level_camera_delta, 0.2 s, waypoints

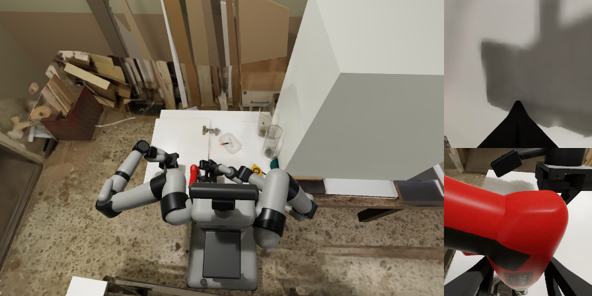R -125 1109 439, -90 44 3, 0 -6 100, 48. L -244 1176 508, 37 93 3, -93 37 -2, 0. Camera 1196, 0 89 46, 100 0 0

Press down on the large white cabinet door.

R503507502500501498455 L499504498499499501500
